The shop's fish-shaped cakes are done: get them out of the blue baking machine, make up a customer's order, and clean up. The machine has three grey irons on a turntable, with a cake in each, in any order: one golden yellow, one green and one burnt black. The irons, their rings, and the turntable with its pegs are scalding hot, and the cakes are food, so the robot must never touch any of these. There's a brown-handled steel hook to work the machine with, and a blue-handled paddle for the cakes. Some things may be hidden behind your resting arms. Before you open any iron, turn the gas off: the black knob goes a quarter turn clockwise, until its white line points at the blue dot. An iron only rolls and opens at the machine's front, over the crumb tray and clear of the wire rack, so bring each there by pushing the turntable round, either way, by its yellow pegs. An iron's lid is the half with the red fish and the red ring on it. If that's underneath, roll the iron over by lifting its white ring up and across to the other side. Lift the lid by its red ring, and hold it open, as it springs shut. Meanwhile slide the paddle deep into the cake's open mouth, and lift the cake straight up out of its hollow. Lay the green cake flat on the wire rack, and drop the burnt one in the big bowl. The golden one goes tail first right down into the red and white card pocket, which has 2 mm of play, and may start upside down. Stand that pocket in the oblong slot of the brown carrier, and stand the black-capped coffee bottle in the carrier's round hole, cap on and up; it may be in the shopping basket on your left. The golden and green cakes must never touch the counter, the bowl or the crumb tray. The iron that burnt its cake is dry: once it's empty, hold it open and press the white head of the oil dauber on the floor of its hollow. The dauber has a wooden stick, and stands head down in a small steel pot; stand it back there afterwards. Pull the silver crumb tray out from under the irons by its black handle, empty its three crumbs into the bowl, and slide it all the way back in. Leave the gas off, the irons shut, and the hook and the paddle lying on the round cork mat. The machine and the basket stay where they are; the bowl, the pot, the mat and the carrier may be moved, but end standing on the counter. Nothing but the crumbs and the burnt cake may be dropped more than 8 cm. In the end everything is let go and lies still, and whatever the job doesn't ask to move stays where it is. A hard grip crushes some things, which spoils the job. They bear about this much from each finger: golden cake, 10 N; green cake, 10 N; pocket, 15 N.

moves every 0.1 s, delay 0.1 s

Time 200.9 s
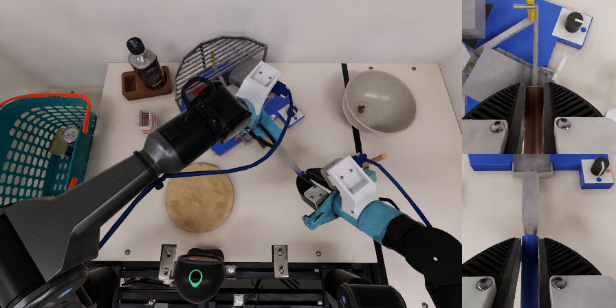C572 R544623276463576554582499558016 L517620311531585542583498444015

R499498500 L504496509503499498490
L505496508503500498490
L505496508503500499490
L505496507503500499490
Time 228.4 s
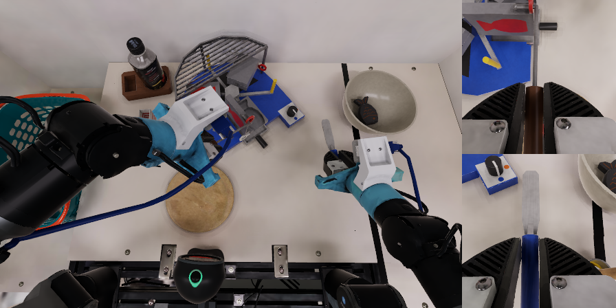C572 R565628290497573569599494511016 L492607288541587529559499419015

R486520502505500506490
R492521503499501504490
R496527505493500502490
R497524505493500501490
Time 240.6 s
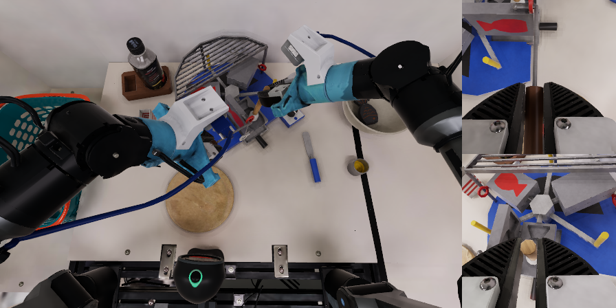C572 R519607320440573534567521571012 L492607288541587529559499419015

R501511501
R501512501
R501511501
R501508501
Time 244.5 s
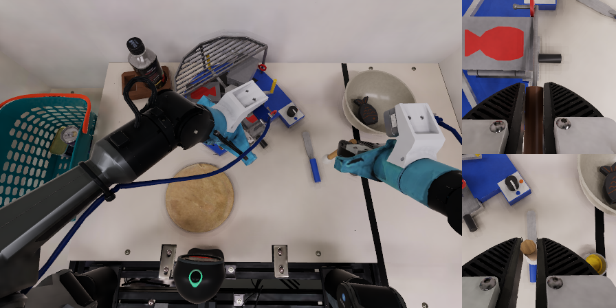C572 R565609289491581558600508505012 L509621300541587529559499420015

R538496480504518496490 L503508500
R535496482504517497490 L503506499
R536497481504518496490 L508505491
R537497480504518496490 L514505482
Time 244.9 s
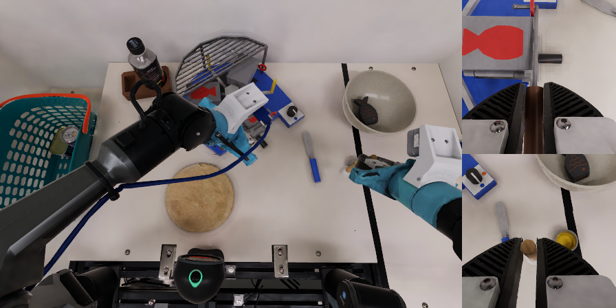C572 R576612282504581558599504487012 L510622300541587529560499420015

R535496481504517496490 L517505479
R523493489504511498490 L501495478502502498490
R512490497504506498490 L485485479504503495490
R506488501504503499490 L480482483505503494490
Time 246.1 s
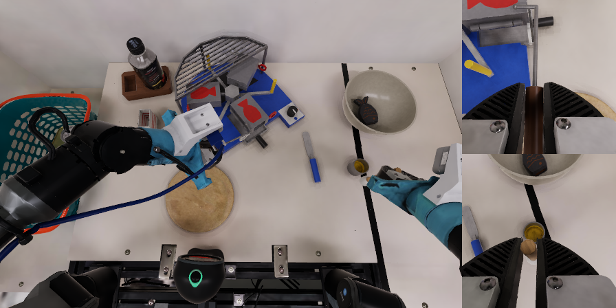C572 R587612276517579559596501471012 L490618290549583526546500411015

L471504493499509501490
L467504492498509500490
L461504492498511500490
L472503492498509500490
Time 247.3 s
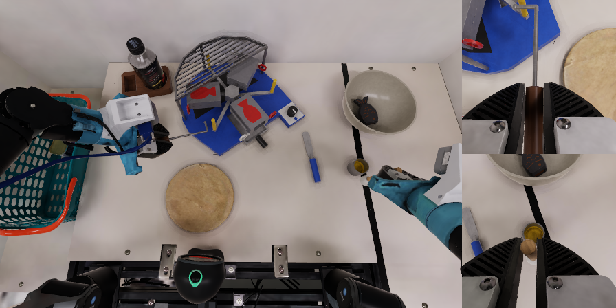C572 R587611276517579559596501471012 L464619296552584517528502404015

L501503507497501499490
L501503504497501499490
L504503502497501499490
L508503500497501499490
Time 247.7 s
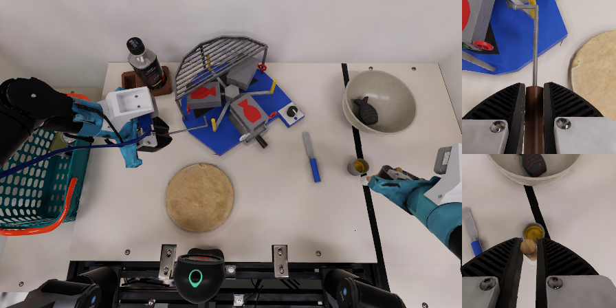C572 R587611276517579559596501471012 L464619299552584518529502404015

L509503499497501499490
L508503498497501499490
L506503498497501499490
L505503499497501499490
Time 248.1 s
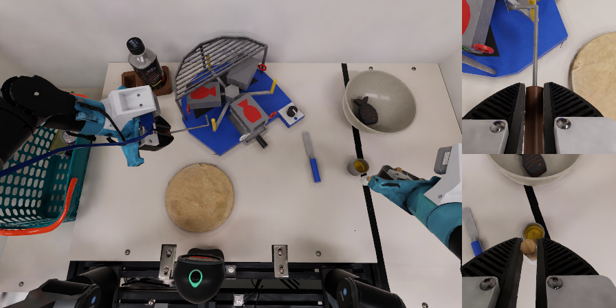C572 R587611276517579559596501471012 L465619300552583517528502404015

L505503499
L504503498
L503502497
L502500498
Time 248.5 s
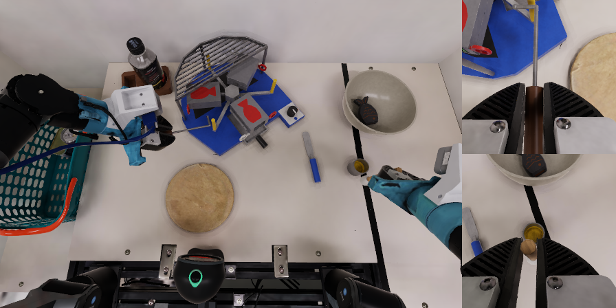C572 R587611276517579559596501471012 L465620300553584515528500404015

hold
hold
hold
L507501496500498500490
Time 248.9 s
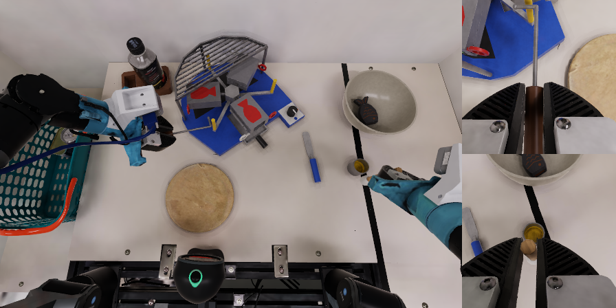C572 R587611276517579559596501471012 L466620299553583515527499404015

L514500492500495500490
L522501488500492500490
L527499486501491500490
L534498487502490500490
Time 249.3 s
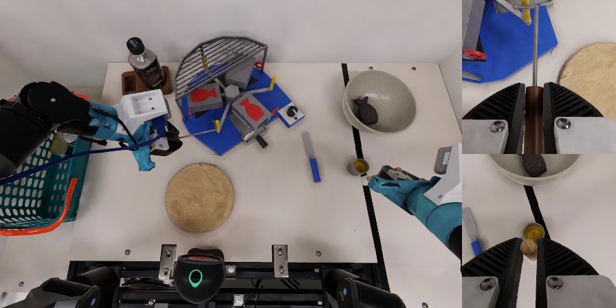C572 R587611276517579559596501471012 L471620296553584515532497405015

L538498488503488500490
L527498493503491500490
L528497498503490500490
L532496502504489500490
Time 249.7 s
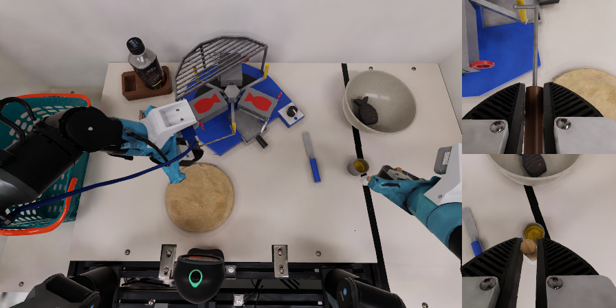C572 R587611276517579559596501471012 L482621291550584520542496410015

L526495504504491500490
L530494509504490499490
L535494513505490499490
L529494513505491499490
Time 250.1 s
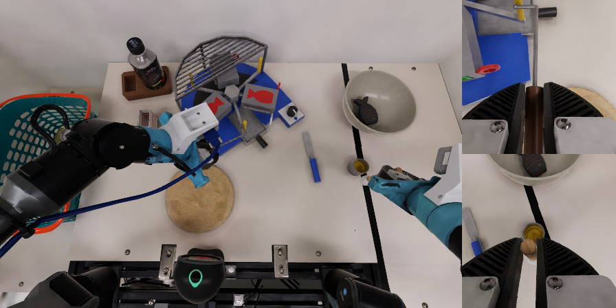C572 R587611276517579559596501471012 L492621290547585524552496415015

L531494518505490499490
L534493522505489499490
L528493520505491498490
L528492526505489498490
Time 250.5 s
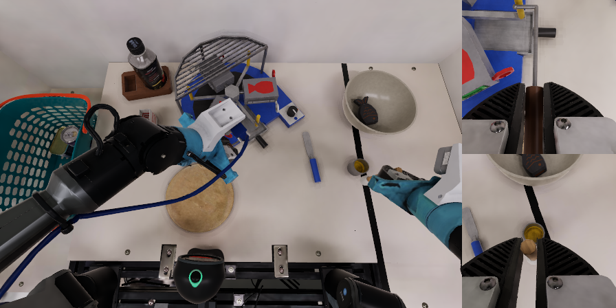C572 R587611276517579559596501471012 L502621292543586529561496421015

L530491532506488498490
L525491528506490498490
L522490532506489498490
L522490538505487498490
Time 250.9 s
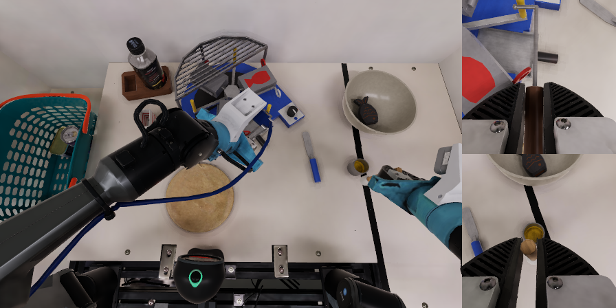C572 R587611276517579559596501471012 L511622298539586534570496429015

L519489541505487498490
L514489541506488498490
L508490536506490499490
L506489533506491499490
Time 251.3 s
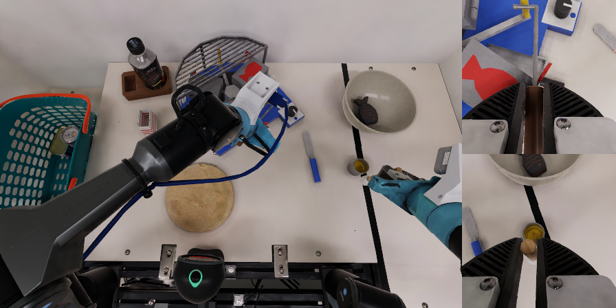C572 R587611276517579559596501471012 L517622307534586539579496439015

L503489525505494499490
L501490518505497499490
L500490513506499499490
L500490512506500499490
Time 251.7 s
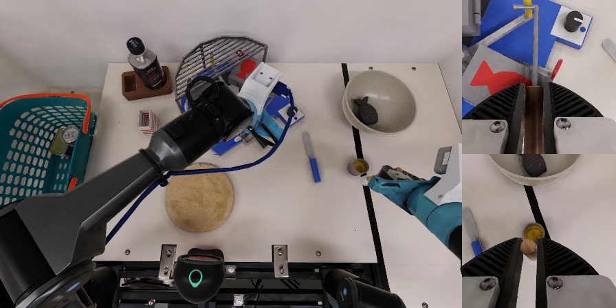C572 R587611276517579559596501471012 L518622311531586541583496445015

L500490512506500498490
L500490512506500498490
L507491499505501498490
L514492486504501498490
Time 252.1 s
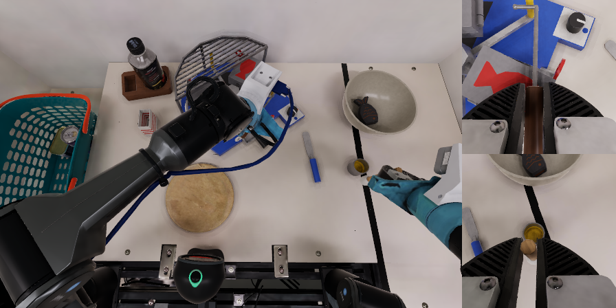C572 R587611276517579559596501471012 L518622312530586542583498445015

L517492474502506499490
L520491464501512500490
L509493465499518502490
L500496468497521503490
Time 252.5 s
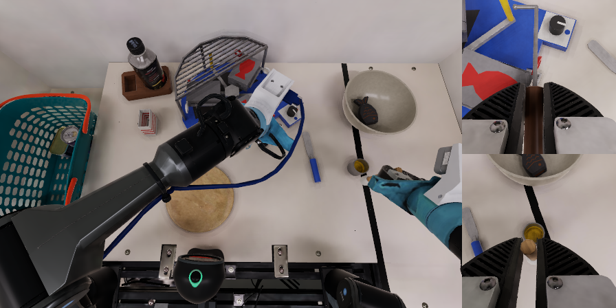C572 R587611276517579559596501471012 L523619306534584543579500439015

L491499469496522504490
L486501470495520504490
L486503475496516503490
L486507481496510502490
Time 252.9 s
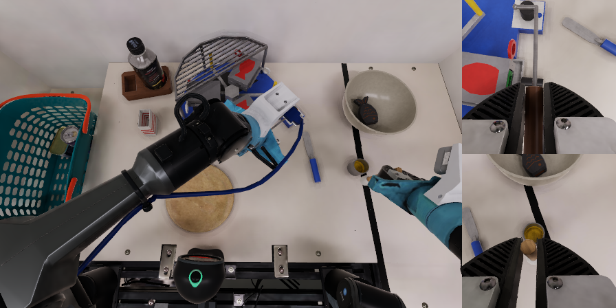C572 R587611276517579559596501471012 L521618299540585534563501422015

L486510487496505501490
L487510491497502501490
L489508494
L491506495
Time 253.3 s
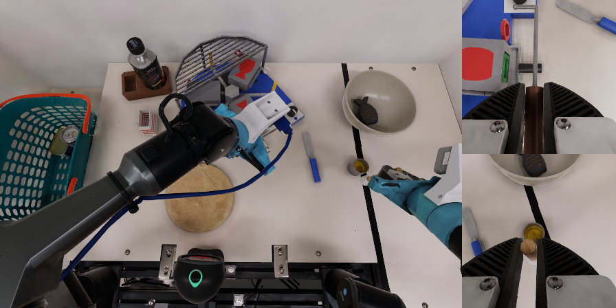C572 R587611276517579559596501471012 L517621296540587529558501419015

L492505494
L492505494
L492505494
L494503494
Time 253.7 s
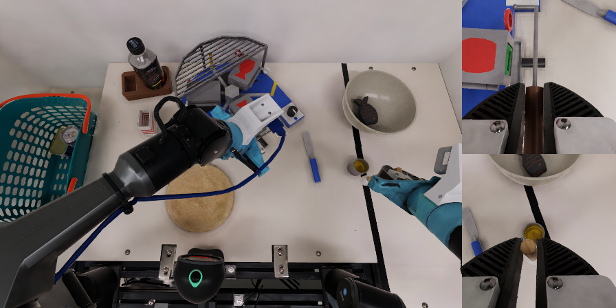C572 R587611276517579559596501471012 L515623296540587530558501419015

L497501494
L498500494
L498500494
L498500494
L498500494
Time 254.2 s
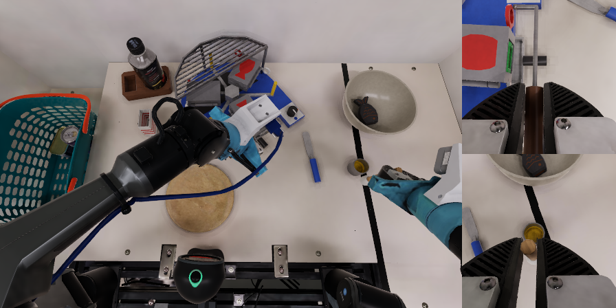C572 R587611276517579559596501471012 L514624296540587529558501419015

L499500495
L499500497
L499501498
L498501498
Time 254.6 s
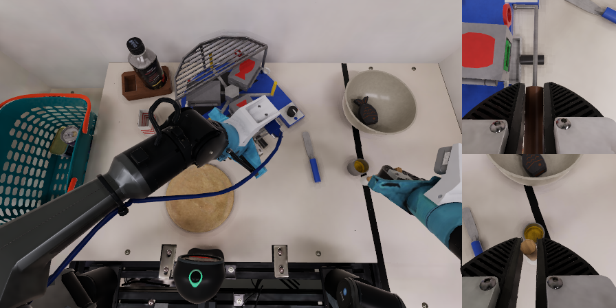C572 R587611276517579559596501471012 L514623295541587529558499419015

L499501498
hold
hold
R503500511
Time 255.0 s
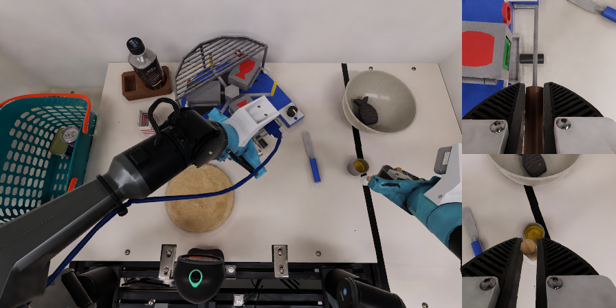C572 R587611276517579559596501471012 L514623295541587528558499419015

R506501522
R509499531
R509502534501500500490
R506503523
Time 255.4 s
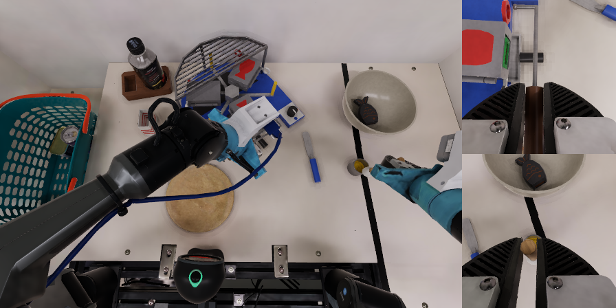C572 R589610282518578560596501471012 L514624295541587528558499419015

R503510514
R501516508
R500521505
R499524501
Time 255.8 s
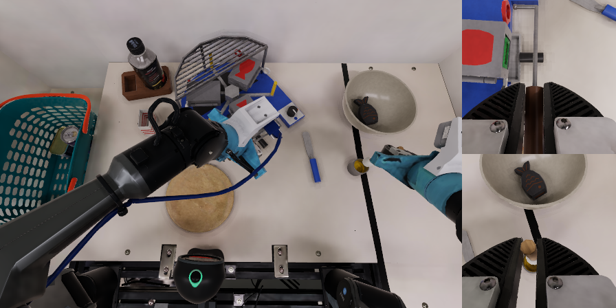C572 R591612288518577561596501470012 L514624295541587528558499419015

R499522500
R499516500
R499514500
R498514499
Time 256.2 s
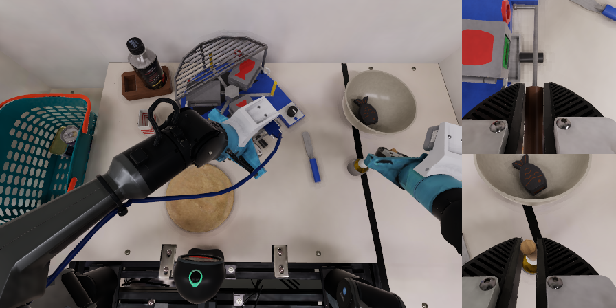C572 R591617288518577561595501470012 L514624295541587528558499419015

R498516499
R498517499
R498517499
R498514499
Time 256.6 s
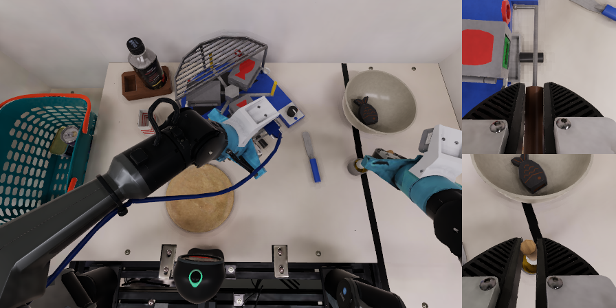C572 R591620288518577561595501470012 L514624295541587528558499419015

R498511499
R498508499
R498508499
R498508498
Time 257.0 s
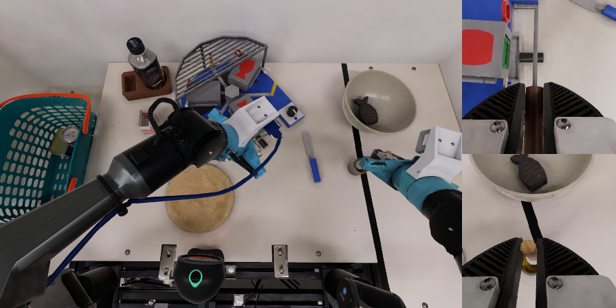C572 R591621288518577561595501470012 L514624295541587528558499419015

R498507498
R498506499
R498504499
R499502499
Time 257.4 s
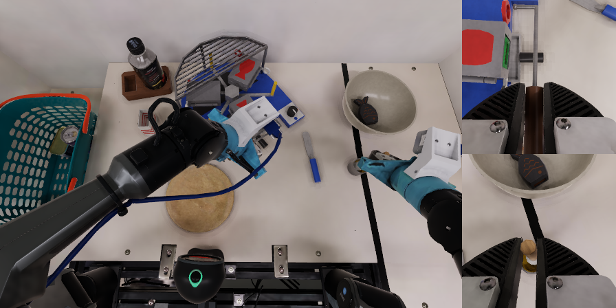C572 R590622288518578560596501470012 L514624295541587528558499419015

hold
hold
hold
R500500500500500500535
R500500500500500499535
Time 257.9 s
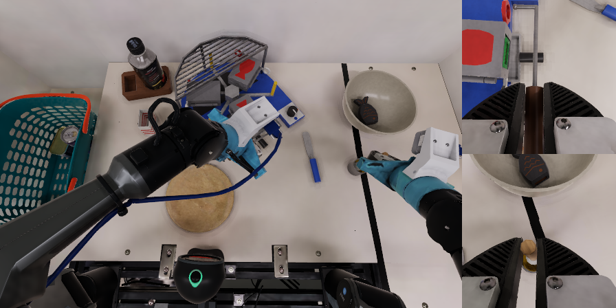C572 R590623288517578560596501470016 L514624295541587528558499419015

R500500500500500499527
R501500500500500500507
hold
hold
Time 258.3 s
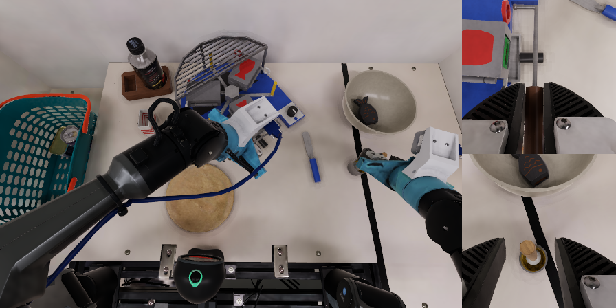C572 R590623288518578560596501471046 L514623295541587528558499419015

hold
R497490491
R494479482
R484477473500497501500
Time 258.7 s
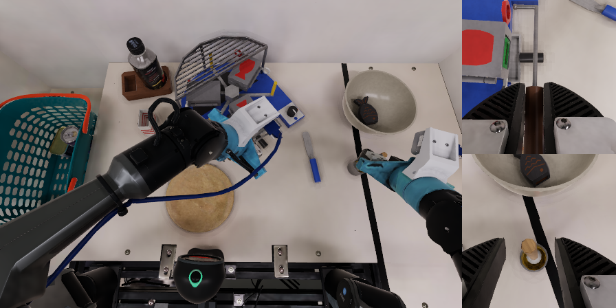C572 R590622286517578560596501471046 L514623295541587528558499419015

R476479470502494500500
R480487479501495500500
R476504486502492500493
R471518490503489500493
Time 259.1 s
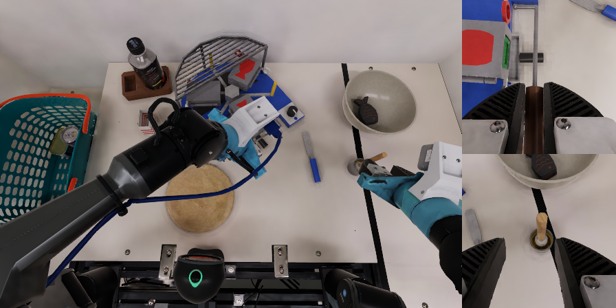C572 R584616279515577562597501476045 L514623295541587528558499419015

R467524492505487499500
R466522503507486499500
R468519515509486499500
R471516520509487499500
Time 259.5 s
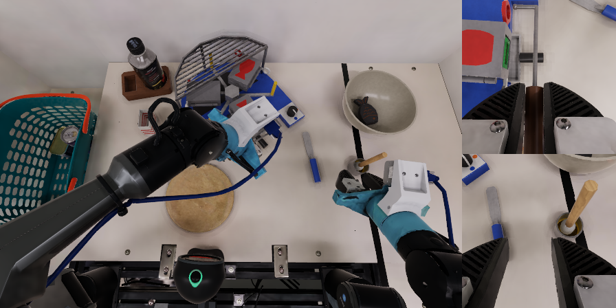C572 R573624278505575566599502490040 L514623295541587528558499419015

R479510517507491499500
R484509516505493499500
R487508516504494499500
R487508516503494499500
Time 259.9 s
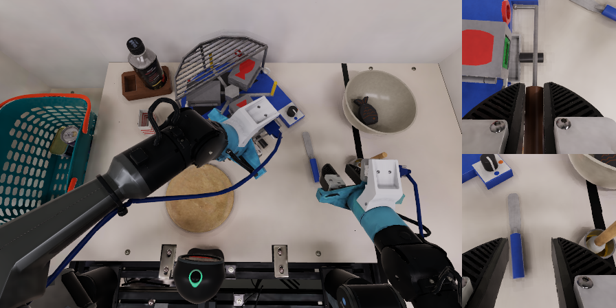C572 R566628283499569572600501500040 L514623295541587528558499419015

R488506513503495499500
R490505511503496500500
R492505508502497500500
R493504507502497499500
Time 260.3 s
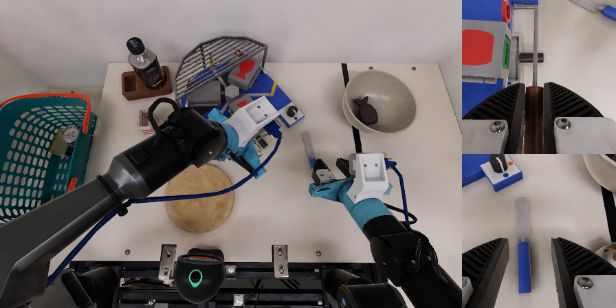C572 R563631287495568573600501506040 L514623295541587528558499419015

R493504507502497499500
R493504507502497499500
R493504507501497499500
R495502504
